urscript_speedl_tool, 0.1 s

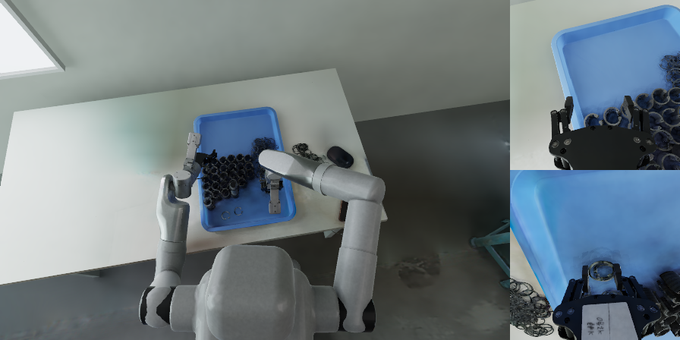R 59 1163 409, 0 100 0, -100 0 -7, 34. L -213 1080 545, 14 59 80, 99 -1 -17, 70. Camera 1199, -1 92 39, 100 1 0

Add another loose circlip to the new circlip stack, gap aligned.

speedl(in_tool([-0.020, 0.007, 0.002, 0.00, 0.05, 0.49]), a=5) # right
rq_move(154) # right
speedl(in_tool([0.000, 0.000, 0.000, 0.00, 0.00, 0.00]), a=5) # left
rq_move(0) # left
